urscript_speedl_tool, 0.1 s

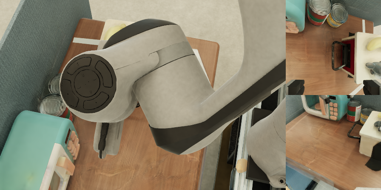R -43 622 298, 7 93 37, 17 -38 91, 76. Camera 796, 0 89 45, 100 0 0

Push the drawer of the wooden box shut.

halt
